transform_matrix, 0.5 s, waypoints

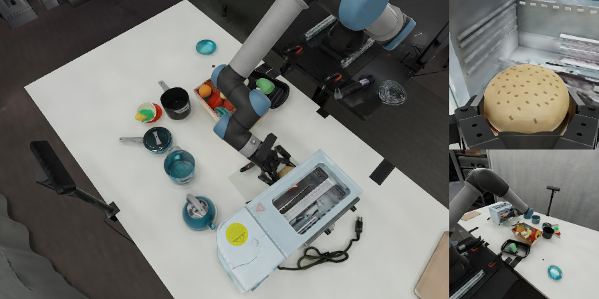R 640 260 105, -27 86 -42, 95 30 0, 62. Camera 1043 380 1018, -30 -33 -89, -74 67 0
matrix: -0.130 0.953 -0.275 0.640 0.403 0.304 0.864 0.260 0.906 0.001 -0.423 0.105; gripper: 0.062

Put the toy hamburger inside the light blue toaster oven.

matrix: -0.126 0.953 -0.275 0.623 0.402 0.302 0.865 0.319 0.907 -0.002 -0.421 0.088; gripper: 0.023
